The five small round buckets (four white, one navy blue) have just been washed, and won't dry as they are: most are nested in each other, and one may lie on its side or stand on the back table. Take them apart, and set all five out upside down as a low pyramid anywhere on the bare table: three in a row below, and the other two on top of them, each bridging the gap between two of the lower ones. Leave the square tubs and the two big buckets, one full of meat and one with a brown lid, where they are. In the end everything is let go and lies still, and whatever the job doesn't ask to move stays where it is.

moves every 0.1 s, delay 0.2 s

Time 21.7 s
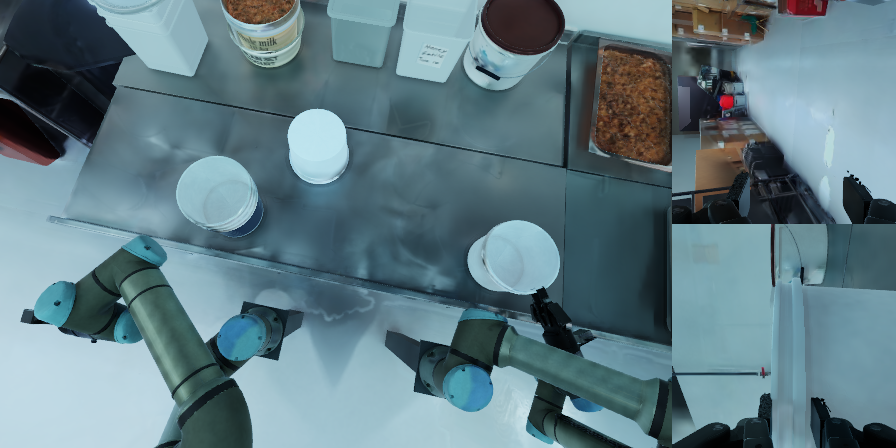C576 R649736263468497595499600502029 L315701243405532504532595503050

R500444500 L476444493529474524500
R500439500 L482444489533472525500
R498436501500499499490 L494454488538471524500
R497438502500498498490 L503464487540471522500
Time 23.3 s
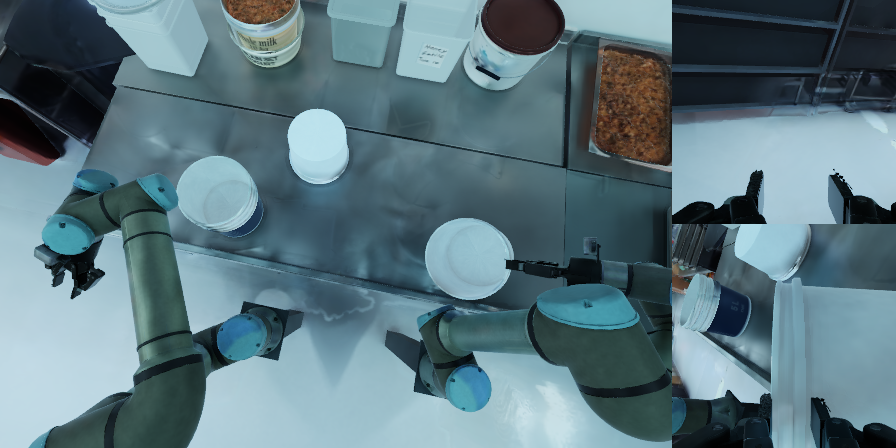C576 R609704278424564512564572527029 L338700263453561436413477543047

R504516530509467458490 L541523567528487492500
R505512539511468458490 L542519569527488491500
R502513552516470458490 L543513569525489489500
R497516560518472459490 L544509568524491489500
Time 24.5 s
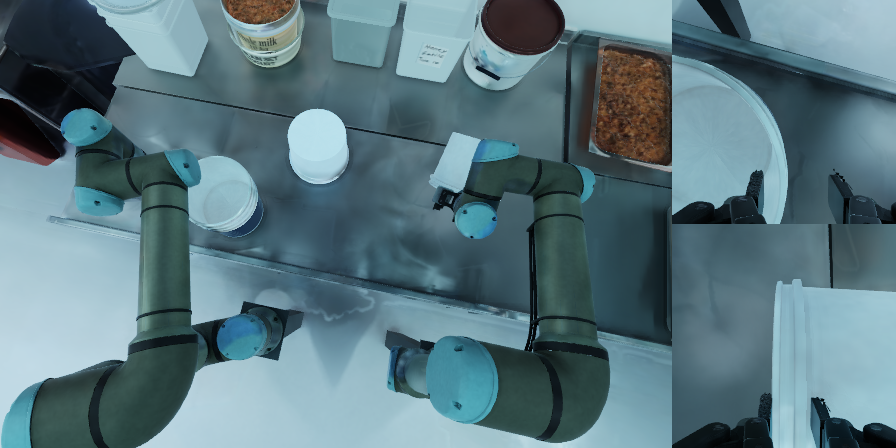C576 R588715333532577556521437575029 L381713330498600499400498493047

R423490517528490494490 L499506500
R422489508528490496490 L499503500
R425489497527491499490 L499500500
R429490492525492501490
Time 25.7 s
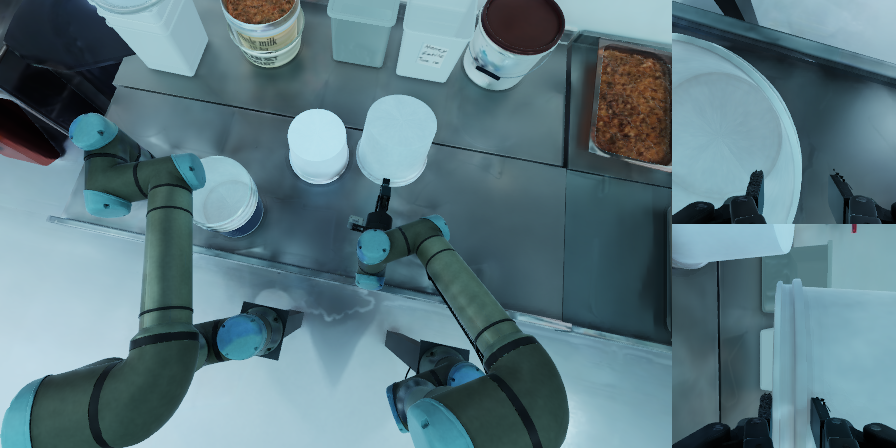C576 R538730344519522596504402522029 L382715331500600501400500493047

R503552515
R504550514
R503538510
R502529508
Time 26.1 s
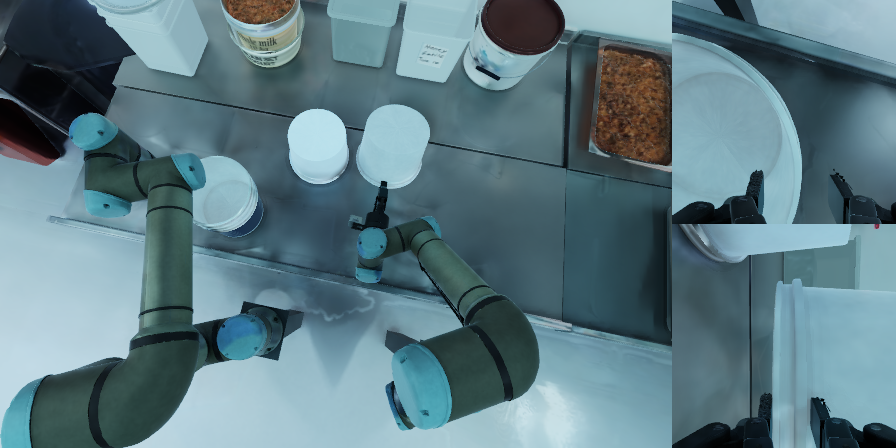C576 R539749349519522596504402522029 L382715331500600501400500493047

R501514504
R501506502
R500499501
hold
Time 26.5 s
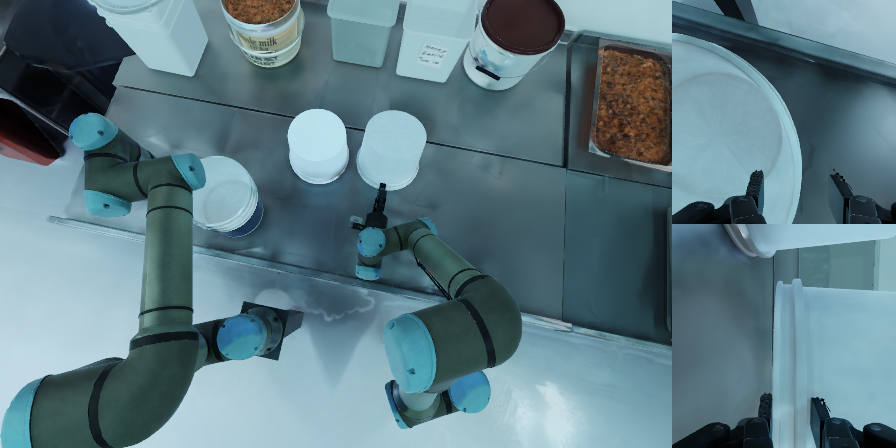C576 R540757351519522596504402522029 L382715331500600501400500493047

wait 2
R499501501 L500504500
R498503501 L500508500
R496508501500499501490 L499516500
R495512501500498501490 L499522499
R495514501500498502490 L499524499
R496514500 L500522499
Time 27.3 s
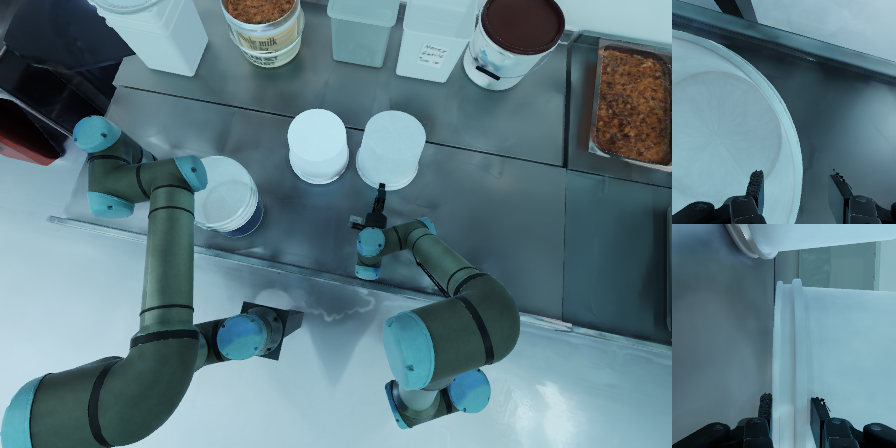C576 R538759351518522596505402521029 L381720331500600501400500493047

R498510499499499501490 L500515500499500499460
R498506499 L500510500499500499460
R499502500500499500537 L500504500500500499460
R499501500500500500537 L500502500500500500471
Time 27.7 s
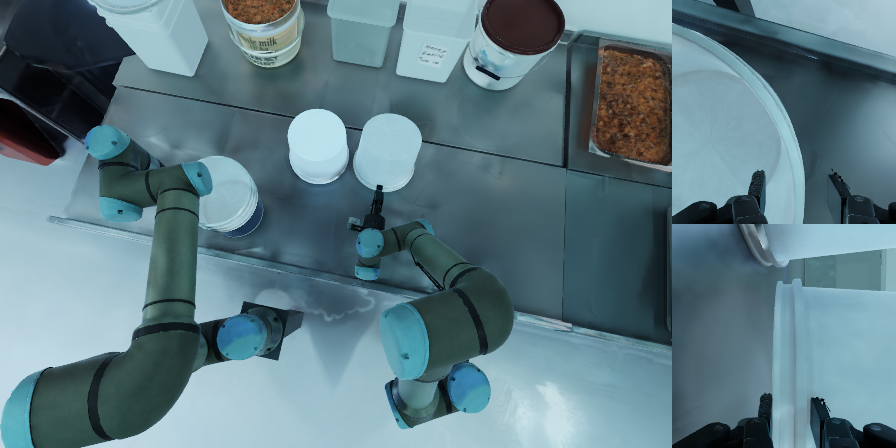C576 R537763351516523596506403522029 L381726331500600500400500493029

R500501500500500500537 L500501499500500500486
R500502499500500500528 L500501499500500500487
R500501500500500500515 L500501499500500500487
hold
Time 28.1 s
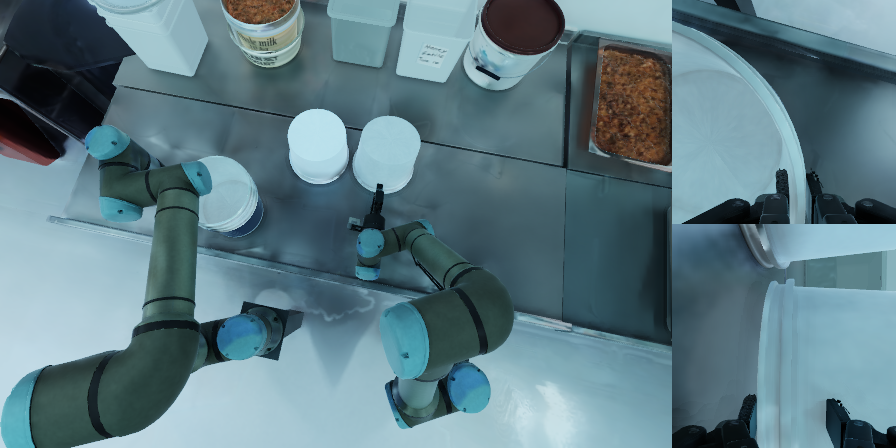C576 R537763352516522596506403522063 L381726331500600500400500493014

hold
hold
hold
hold
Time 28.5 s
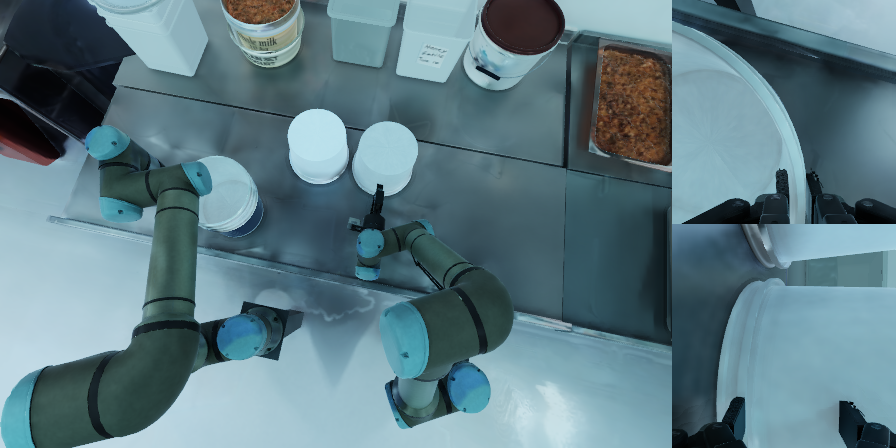C576 R537763351516523596505403522066 L381726331500600500400500493014

R500500499499500501500 L500493500
R499501498497500501500 L500486500
R499500494494500502500 L500465501
R498498492493500502500 L500451501
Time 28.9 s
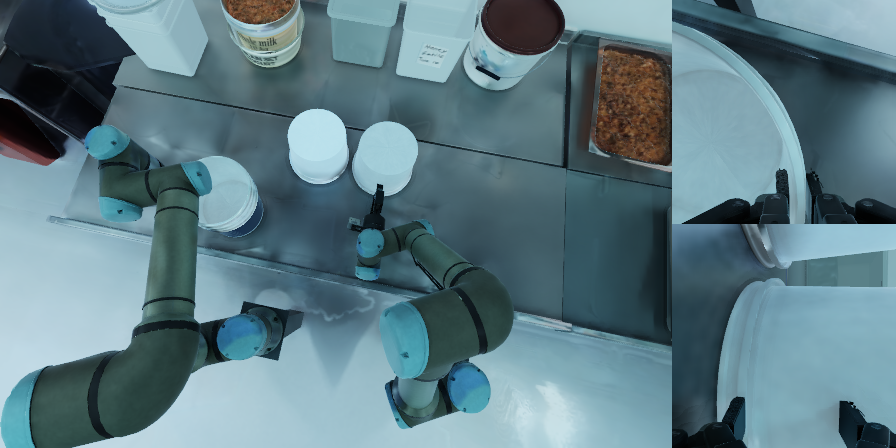C576 R537763351516524596506403524066 L381724331500600500400500493014

R494489483493500502500 L501432501
R491482478495500501500 L501426500
R485465476500500499490 L505425503
R481456479503500498490 L509430505
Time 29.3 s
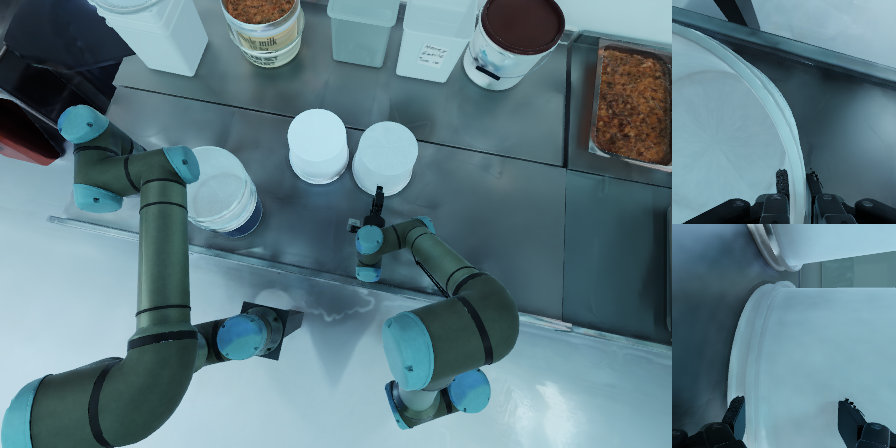C576 R536760346516533593508406532066 L381703331500600500400500493013

R474441485507499496491 L523447515500502501490
R471433490509499496500 L535460523500504501490
R469427490510500496500 L553480533500506500490
R470427488510500497500 L562487536500506500490
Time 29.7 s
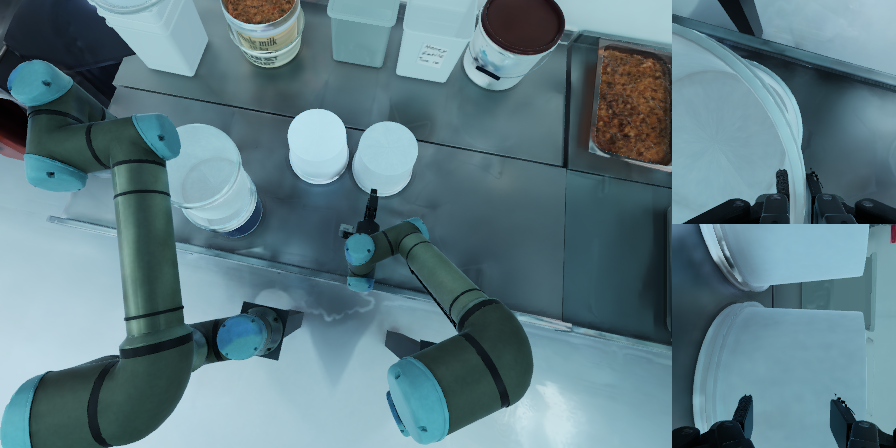C576 R527741340516525595504403525056 L388682336500600500400500495013

R472427483509500498500 L571495535500506500490
R473427480509500498500 L573494532500506500490
R476427475509501499500 L575495527500506500490
R478428472509501499500 L576495524500506500490
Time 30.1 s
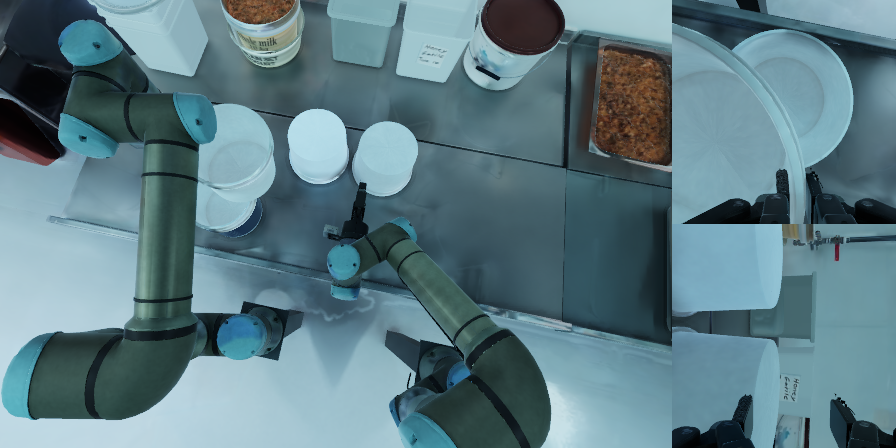C576 R517715334517513598501401513056 L412678349499600500400499503013

R482429468508501501500 L577495517500505500490
R483430465507501501500 L578496514500505500490
R488437465506501501500 L579496508500506500490
R491443467506501501500 L579496506500506500490
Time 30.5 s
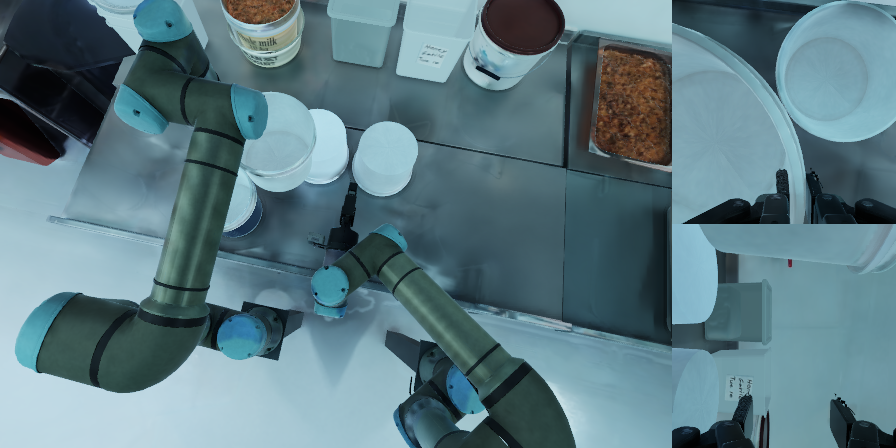C576 R510689323518503598502400503056 L439676356499600500401499510013

R495460476504501501500 L579496500500506499490
R497472483503501501500 L579496497500505499490
R499489492 L572497492500505500490
R500494496 L565497490500505500490
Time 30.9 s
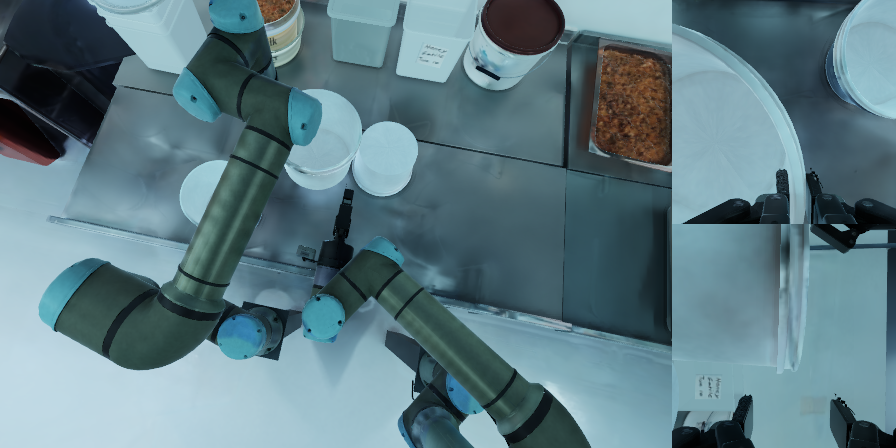C576 R507673314519498598503400497056 L468675358500600500402500518013

L545499491500503500490
L531499494500502500490
L513499497
L506499499
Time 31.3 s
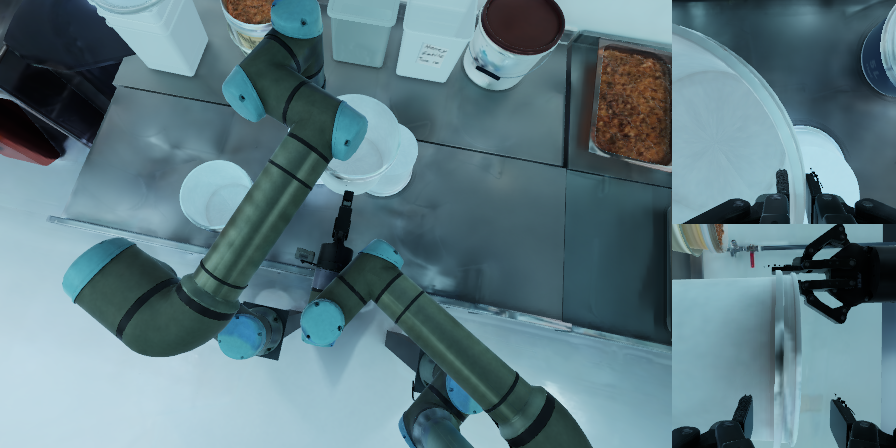C576 R507671313520497598503400497056 L487674355500600500402500522013

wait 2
R501501504
R501501508
R503502517500500501500
R503502523
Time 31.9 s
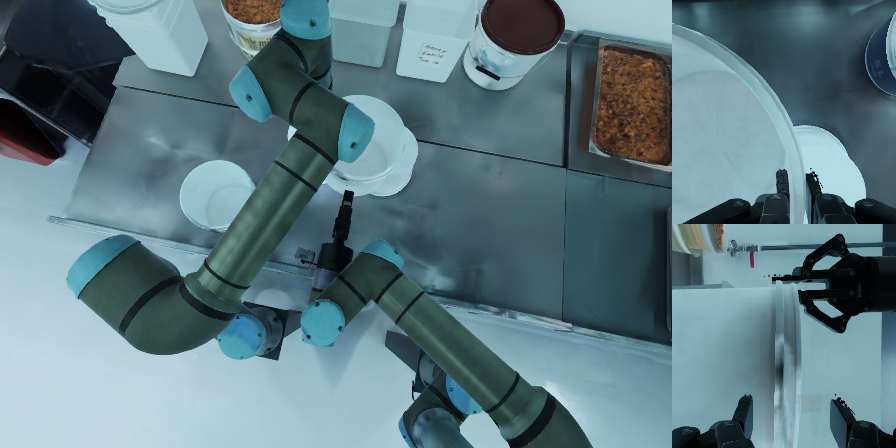C576 R507671313520497598503400497056 L488674355499600500403499522013

R504503524
R504502522
R503502515
R503501510
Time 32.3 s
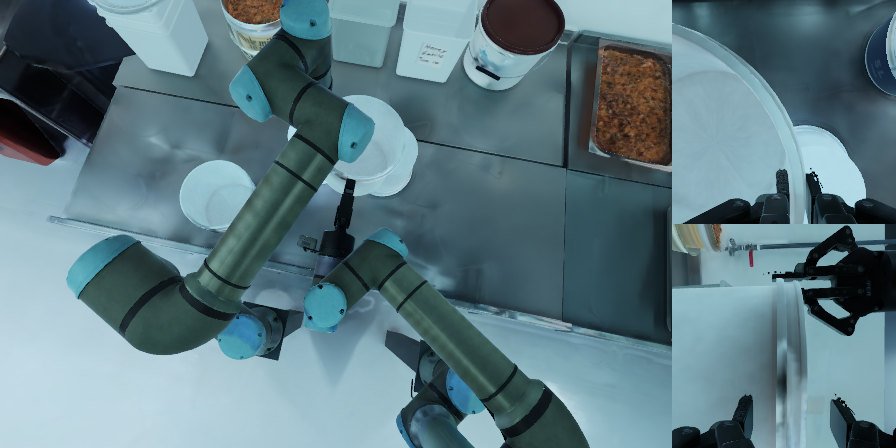C576 R508672321520497598504400497056 L488674355499600500403499522013

R501501503499500500460
R500501502499500500460
R499501501500500500460
R499501501500500500461
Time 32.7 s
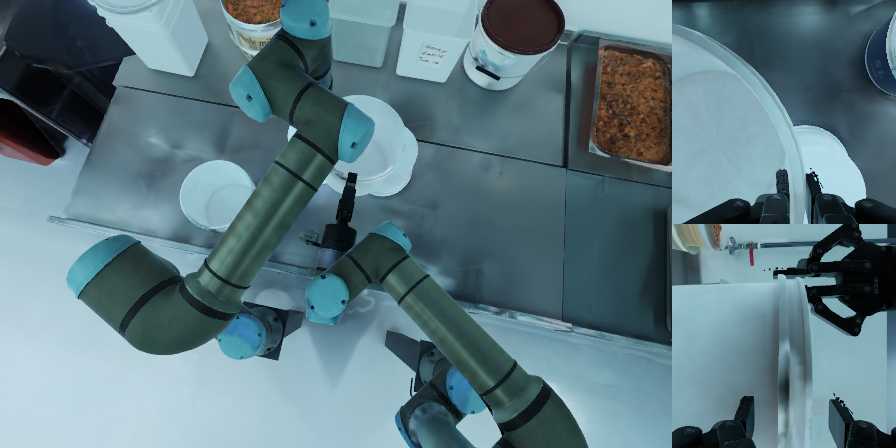C576 R509671324520498598504400497038 L488674355499600500403500522013

R500500501500500501471
R500501500500499500471
R500501500500500500471
hold
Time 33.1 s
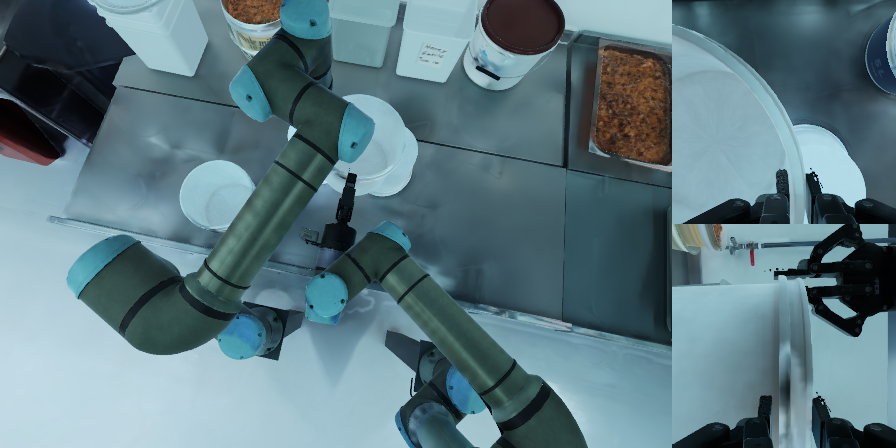C576 R509672324519498598505400497029 L488674355500600500403500522013

hold
hold
hold
L500500499499500500533
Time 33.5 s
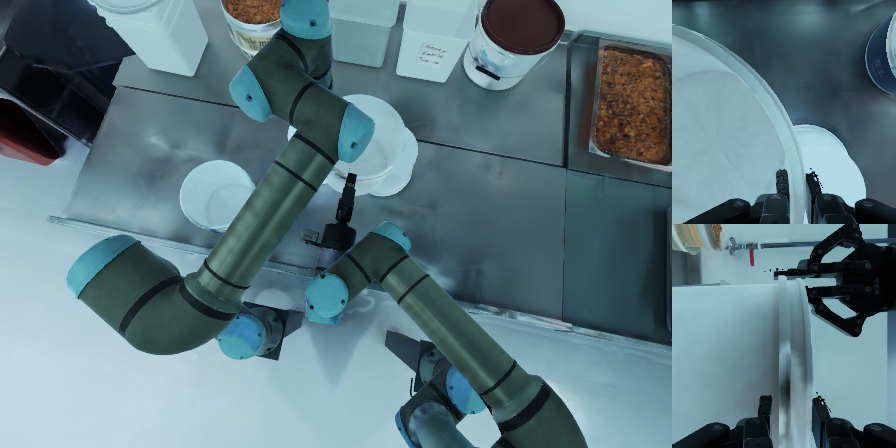C576 R509672324520498598504400497029 L488674355500600500403500522013

L500499499499500500533
L499489500500500500533
L498480502500500500522
R503501503499500498490 L487477505500499500510
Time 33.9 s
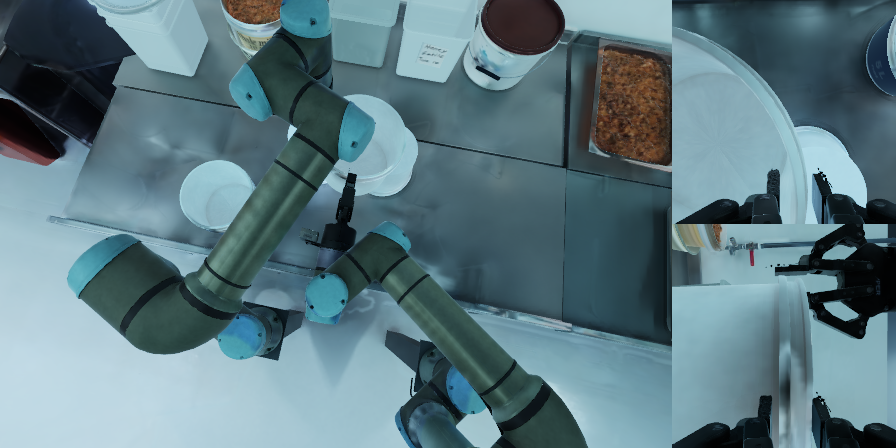C576 R509672324520498598504400497029 L488673355500600500403500522036

R505501505499500495490 L476481508
R516503515496500483490 L455498512500497500500
R526505521493500473490 L444512515500496500500
R542509530489501460490 L432527513500494500500
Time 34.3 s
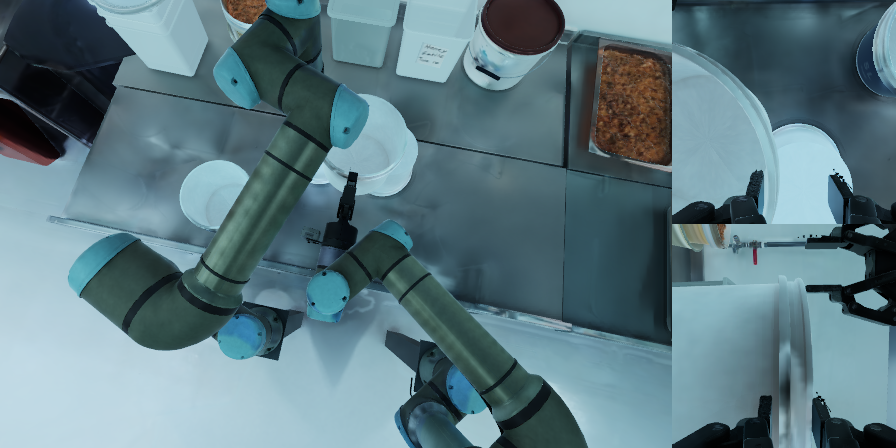C576 R511672326519498598497400499029 L481666357500600500402500521047

R550512533487501454490 L430529510500495500500
R559517533485501449490 L427531504500495500500
R561521531485500448490 L428531501500495500500
R565527525484499448490 L428532495500494500500
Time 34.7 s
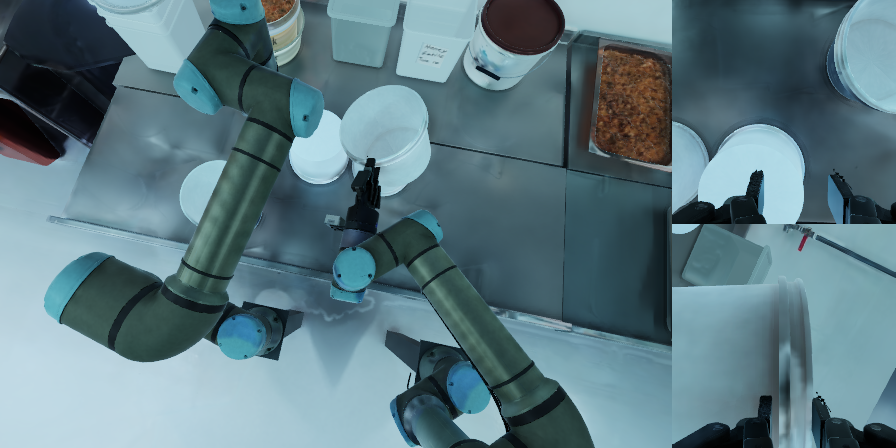C576 R528676338520502598444418513029 L455676361500600500401500515047

R567530522484498448490 L429533492500494500500
R567534515483498449490 L430533486500495500500
R566536512483497449490 L431533483500495500500
R562539506483495449490 L432534477500495500500
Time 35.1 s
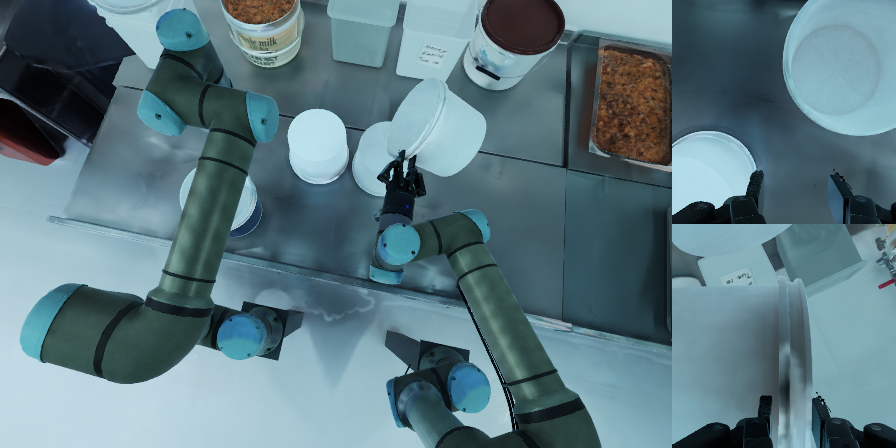C576 R552687347521507597406474523029 L429689358500600500400500507047

R559541503483494449490 L433534474500495500500
R554543497483493449490 L436534468500495500500
R552545494483493450490 L438534466500495499500
R547547489483491450490 L443535462500495499500
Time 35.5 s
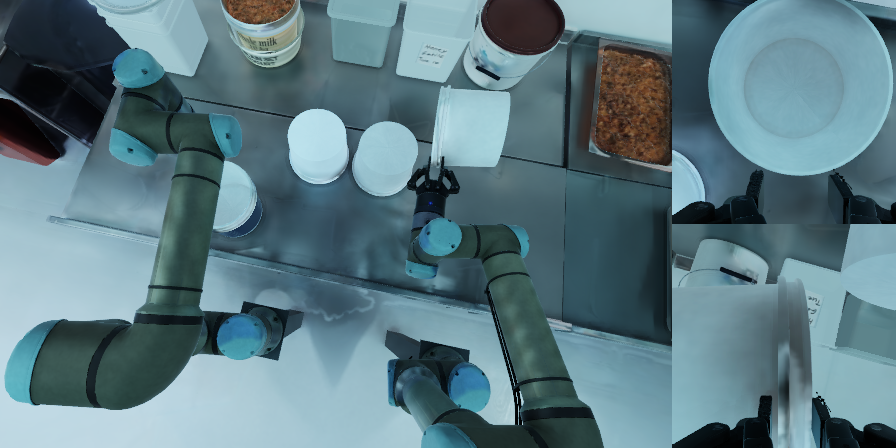C576 R574702349522514597410541514029 L405701349500600500400500501047

R545548487484490450490 L446536461500495500500
R538551485485489451490 L459537466500496500500
R534552484486488453490 L469536473500497500500
R524553485489490462490 L484529485
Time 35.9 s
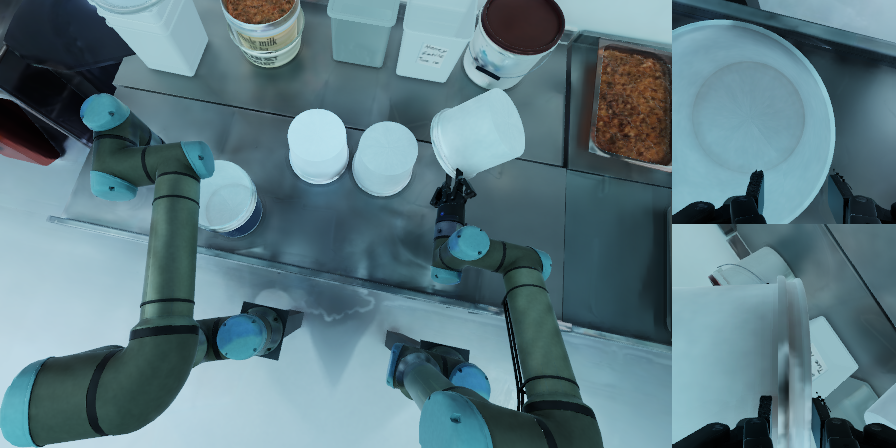C576 R591720345520519596453588492029 L385714335500600500400500495047

R519553487491492470490 L492521492
R509555492495496484490 L498511498
R505556495497498492490 L499505498
R500551498
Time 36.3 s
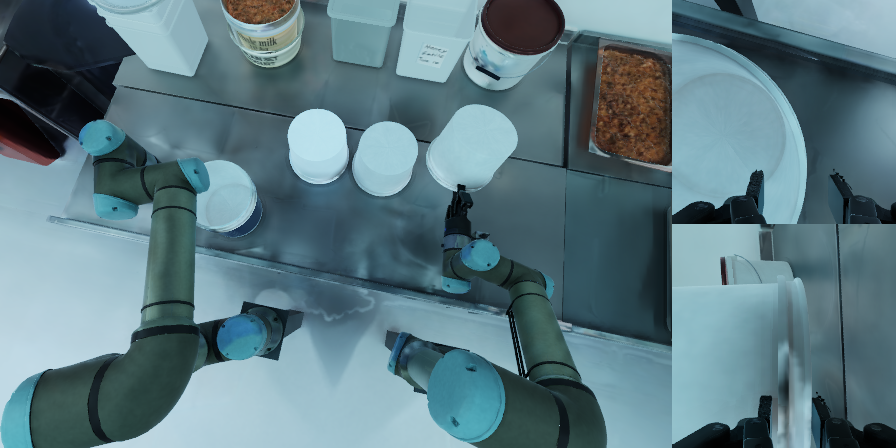C576 R598739340519522596494597478029 L381723331501600500400501494047

R500544498
R499529499
R499519498
R499507499
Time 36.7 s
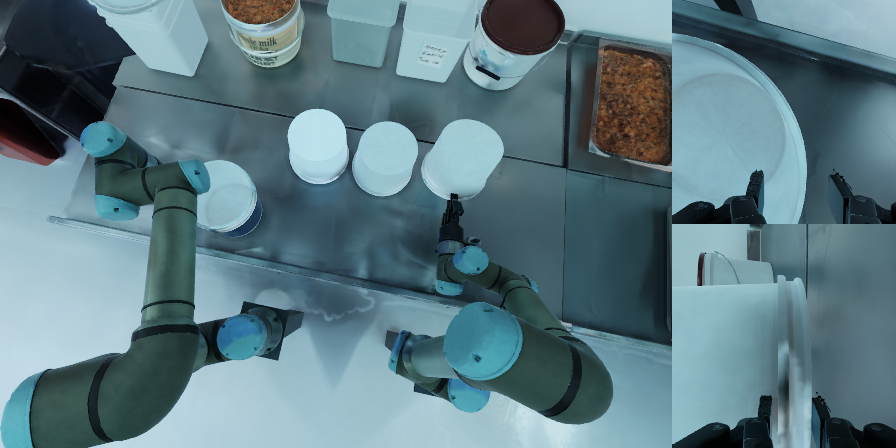C576 R598755340519523596495597478029 L381723331501600500400501494047

R499503499
hold
hold
hold
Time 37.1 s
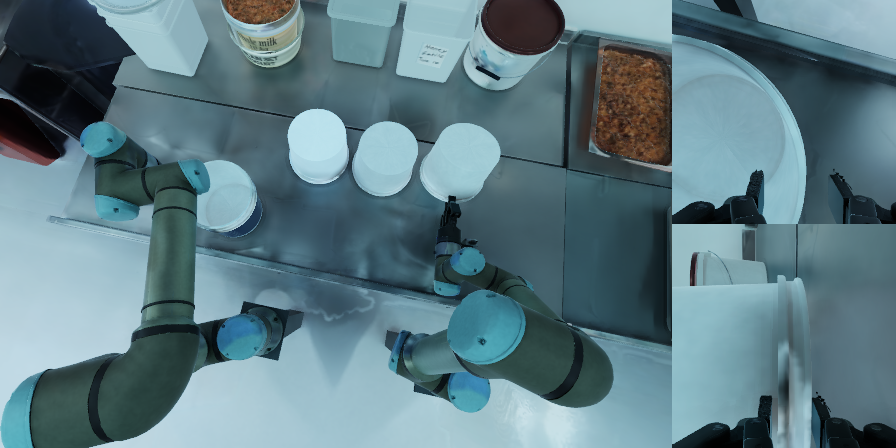C576 R598757340519523596495597478029 L381723330501600500400501494047

hold
R500502500 L499504500
R499504500 L499507500
R498509500 L498515501
R496513500 L497521501500499501500
R496514499 L497523501
R495513499 L498521500
R497508499 L499514501500500500460
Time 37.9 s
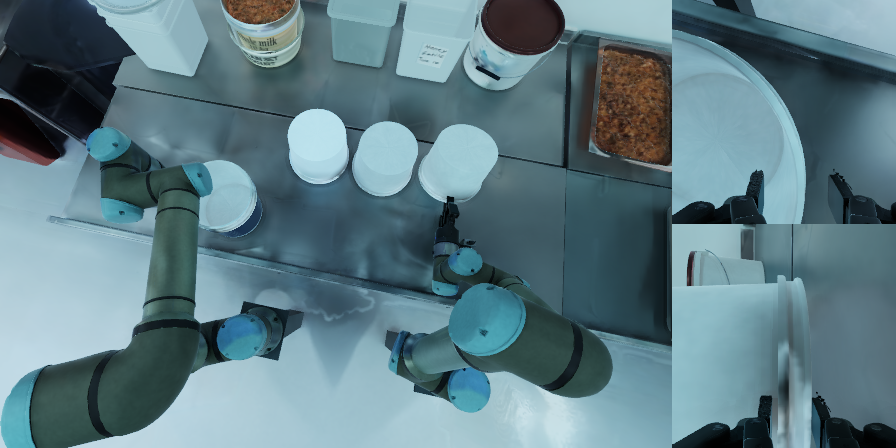C576 R597761340519522596495597478029 L380730331500600500400500493047

R497505500 L500509500500500500460
R499502499500500499537 L500504501500500500460
R500502499500500499537 L500502500500500500472
R501502499500500500537 L500500501500500500486
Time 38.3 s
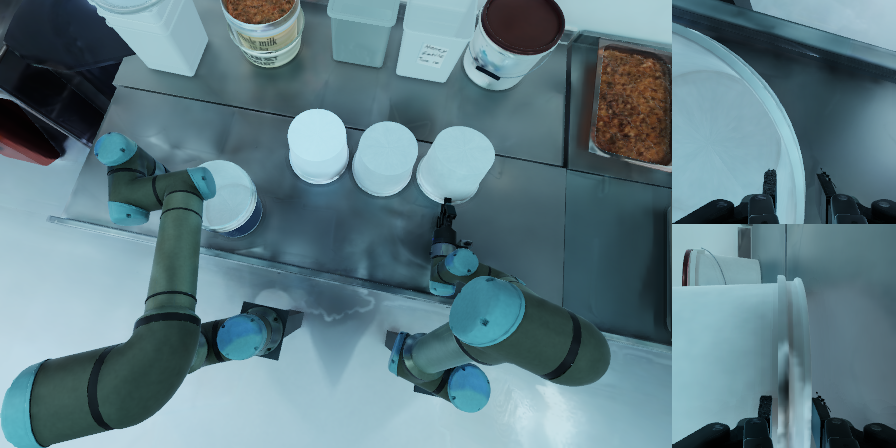C576 R596762340519522596496597478029 L380734330500600500400500493014

R500502499500500500527 L500500501500500500487
R500501499500500500515 L500500501500500500487
R500501500
hold
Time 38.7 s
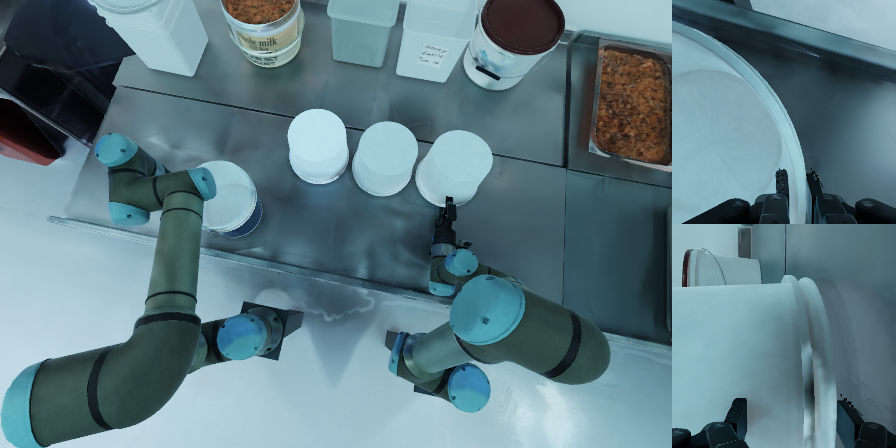C576 R596763340519522596496598478066 L380734331500600500400500493014

hold
hold
hold
R500500499498500500500 L500493501
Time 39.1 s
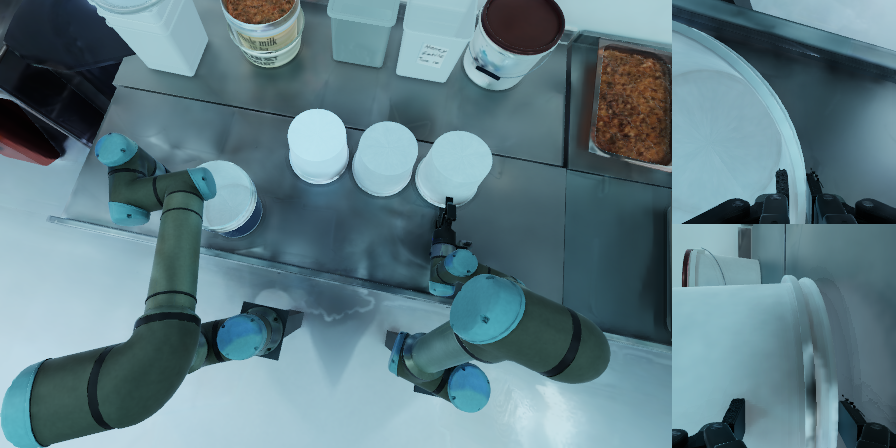C576 R597763340519522596496598478066 L380734331500600500400500493014

R500500499497500501500 L500486501
R499499495494500502500 L500466501
R498498492492500502500 L499450502
R495490484492500501500 L499432502
R493484480494500500500 L499425501
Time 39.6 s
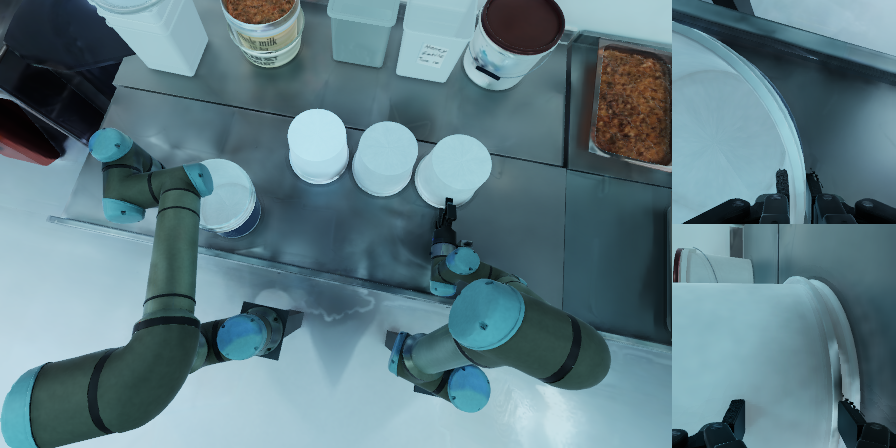C576 R596763338518529594494596472066 L380724331500600499400500493013

R484472486498499498490 L503424503
R477465495501499497490 L506429507501501500490
R464455512504498495491 L517446521501503500490
R458450523505498494500 L526460532500504500490
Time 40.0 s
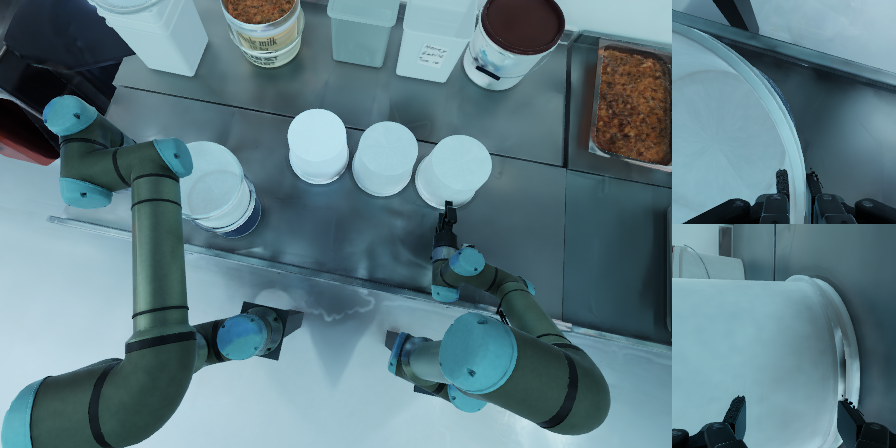C576 R591754333518533593497594467056 L381697332500600500400500493013

R450448531506498494500 L541480546500505500490
R448449531507498495500 L549489551500505500490
R444451528508498497500 L558497553500506500490
R443453526507499498500 L560498552500506500490
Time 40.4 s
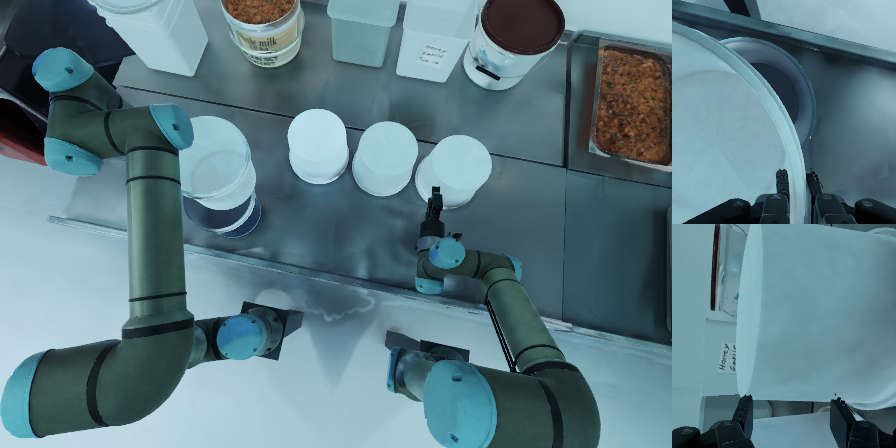C576 R574736343518524595504597475056 L393687347500600500400500499013

R439455521507500499500 L564500547500506500490
R438456518507500499500 L565500545500505500490
R435457512508500500500 L568501539500505500490
R435457509508500501500 L570502537500505500490
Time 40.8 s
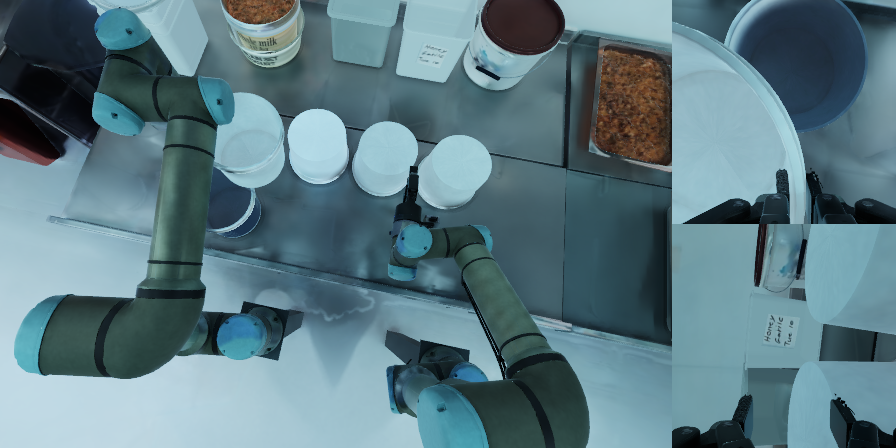C576 R552719351517514597506599484056 L416687365500600500400500506013

R433459502507500503500 L573504532500506500490
R433461498507500503500 L573504530500506500490
R432462491507501504500 L575504525500506500490
R433464487507502504500 L576505522500505500490
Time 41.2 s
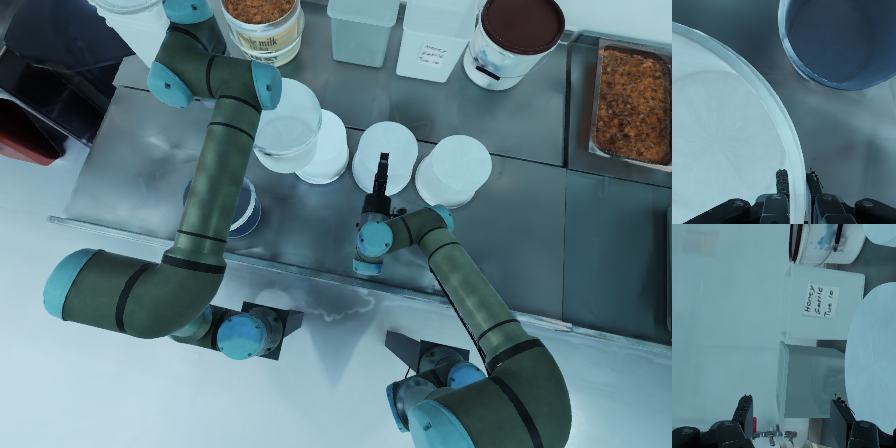C576 R528703352517505598504600494056 L442688378500600500401500514013

R442470483505501504500 L575506516500505500490
R450476483504501504500 L573507513500505500490
R468485488503500503500 L560506508500504500490
R480491492 L548505506
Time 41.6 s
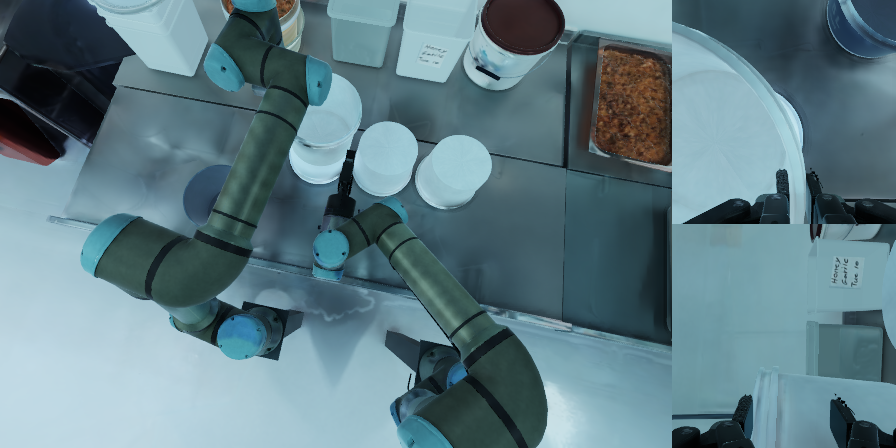C576 R506691347519499598499600501056 L469690385500600500402500520013

R494497497 L526502502
R497499499 L514501501
L503500500
hold
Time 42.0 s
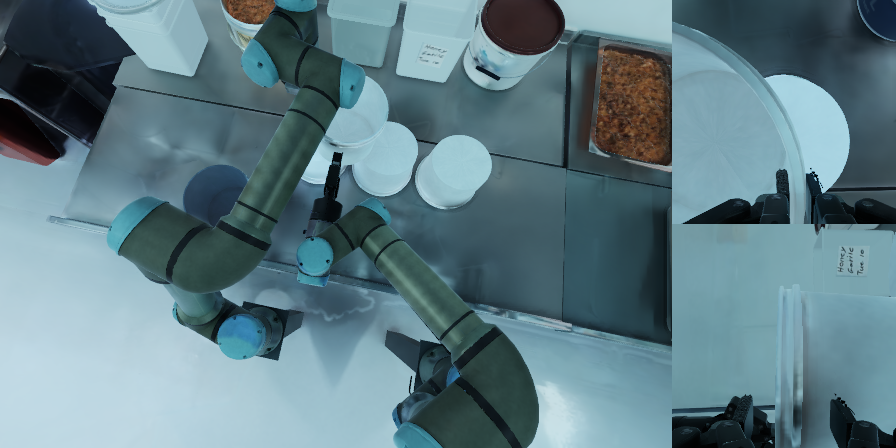C576 R501688344519497598497600503056 L481691387500600500402500522013

hold
hold
R501500504
R502500508
R503501516
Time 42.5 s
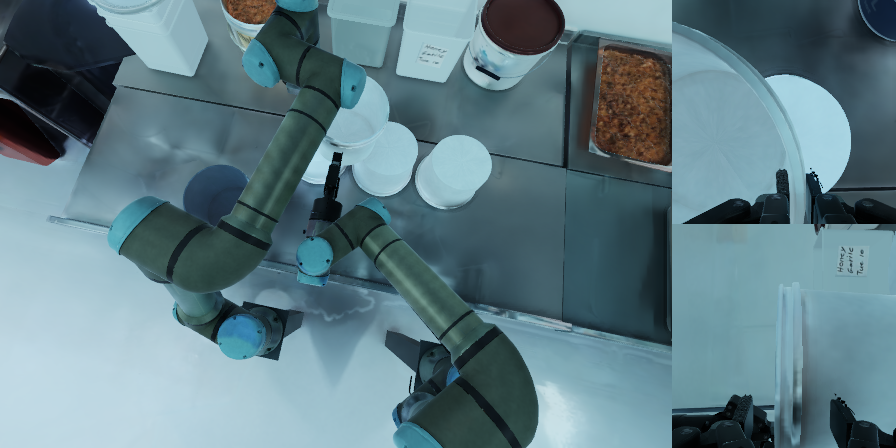C576 R501689345519497598497600503056 L482691387500600500402500522013

R504501522500501500500
R504501523
R504500520
R503500513
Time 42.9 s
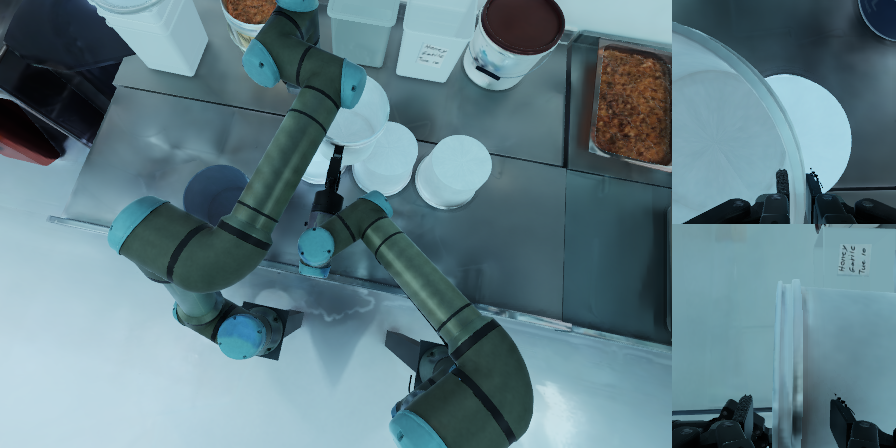C576 R502689352520497598497600503056 L482691387500600500402500522013

R502500508
R501500503500500501460
R500500501500500501460
R500500501500500500460
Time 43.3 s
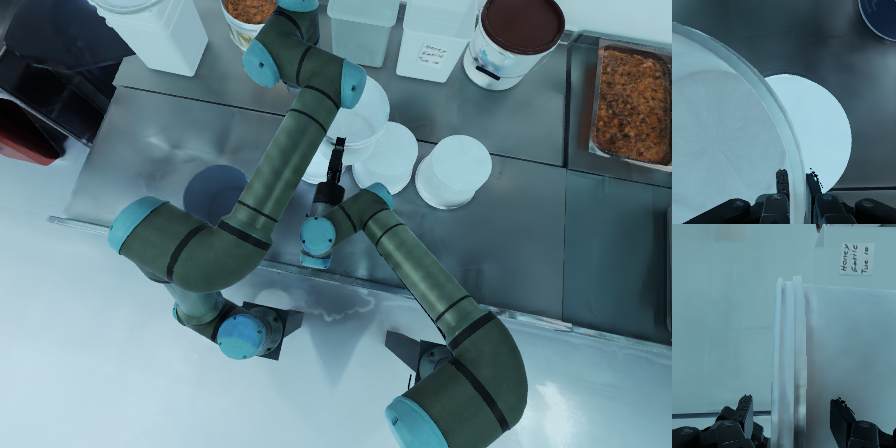C576 R503689355520497598497600503054 L482691387500600500402500522013

R500501500500500500462
R500500500500500500471
R500500500500500500471
R500500500500500500471
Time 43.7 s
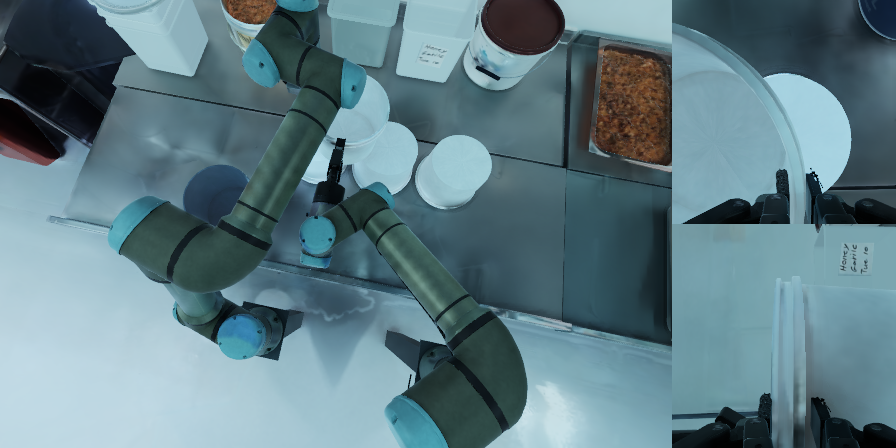C576 R503689355520498598497600503029 L482691387500600500402500522013

L500499499500501500533
L500498499500501500533
L499488500500501500533
L498477501500500500522
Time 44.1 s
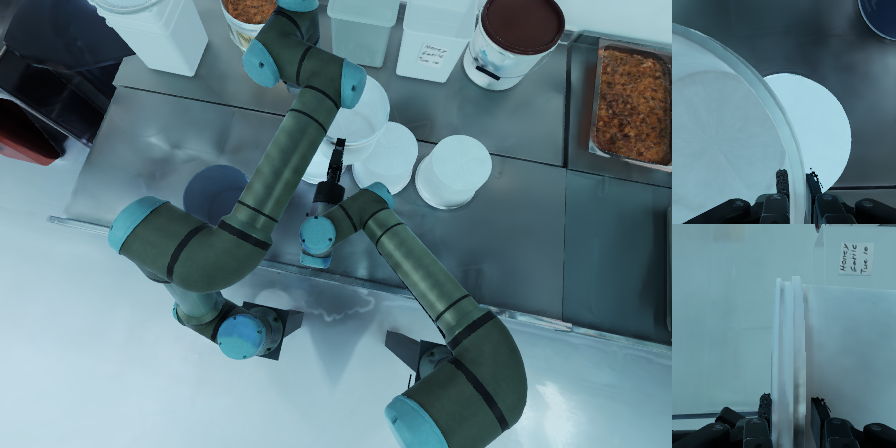C576 R503689355520498598497600503029 L482691387500600500403500523025

R500499500500500503490 L485468502500497500510
R501499500501500506490 L472467503500495500500
R502496501503500517490 L450473504500491500540
R503493501505500526490 L437480505500490500540
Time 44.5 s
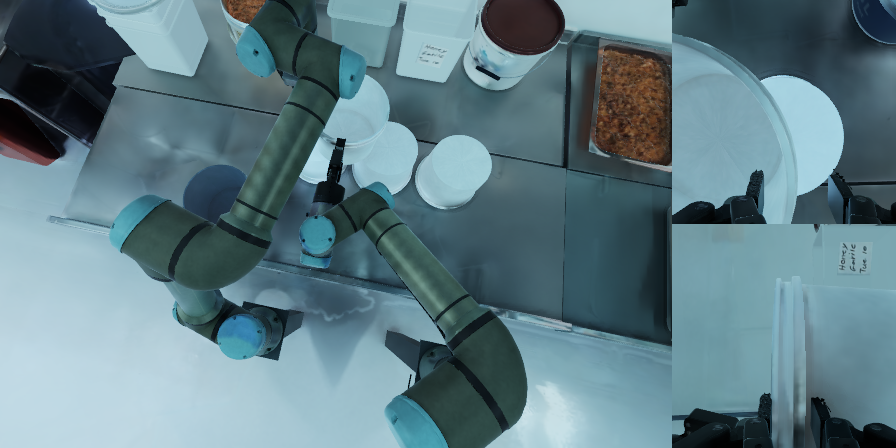C576 R503689356520498598493600503029 L477681387500600500402500520047

R503489501508499540490 L424488502500488500540
R504487500510499547490 L422487499501487500527
R504489500511499553490 L421489494500486500515
R504492500511500553490 L422490492500486500500
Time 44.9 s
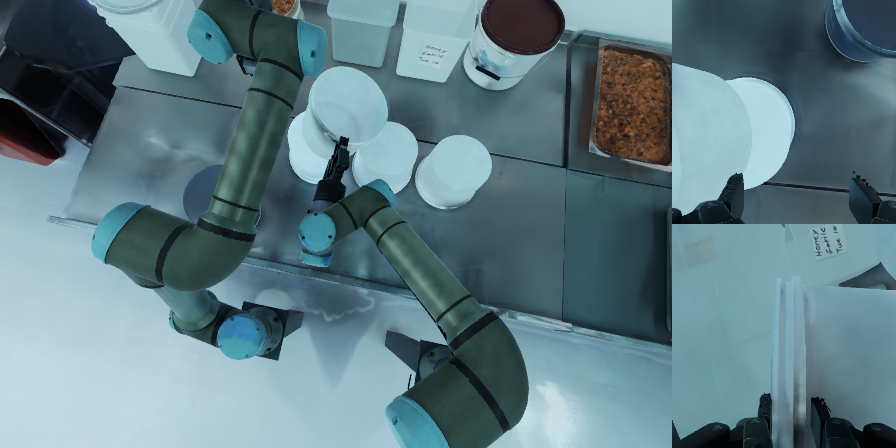C576 R504686356520499598451587511029 L453675388500600500400500506085

R503496501511500554490 L422490488500486500500
R503498501511500554490 L422490484501486500500
R503503500510500553490 L423490479500486500500
R502506500510500553490 L424490477500486500500
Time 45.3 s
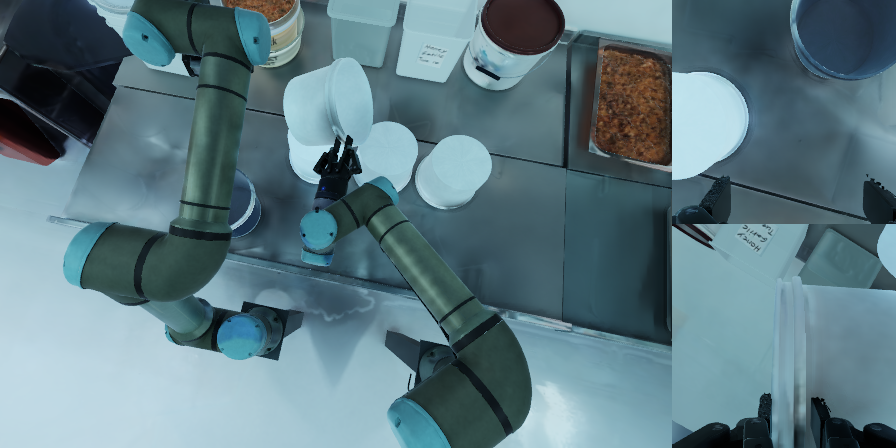C576 R505685356520500598408534519029 L424672384500600500401500488088

R502512500511500553490 L425490473500486500500
R503518501511500553490 L427490470500486500500
R503525500510501553490 L433491468500487500500
R503527500510501554490 L440492469500488500500
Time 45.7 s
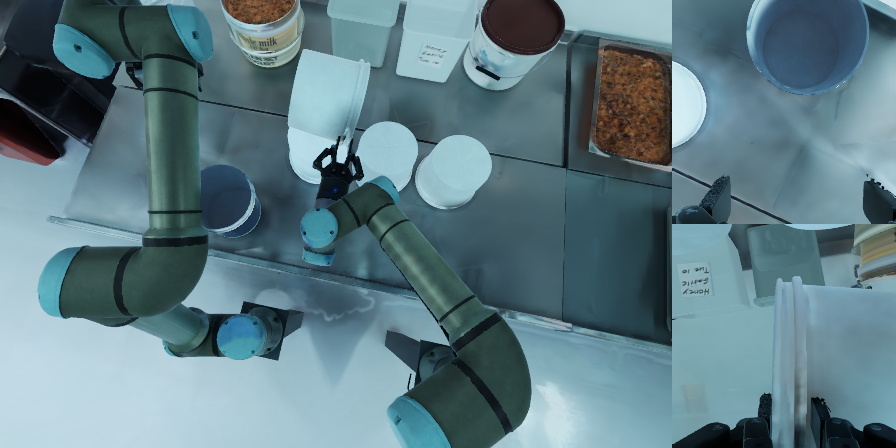C576 R506688356519501598408466519029 L397669374500600500404500470088

R503534500510501553490 L457494475501491500500
R504539499511501553490 L470496481500494500500
R504547499509501549490 L487498491
R504550499509501546490 L494498496
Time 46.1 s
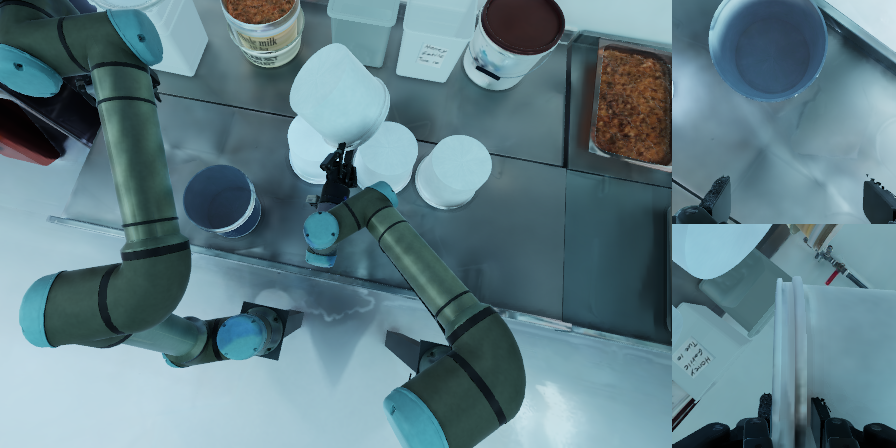C576 R507700357519502598452413512029 L380667365500600500409500459088

R503551499506501533490
R502548499505501524490
R501537499502501510490
R501528498501500505490
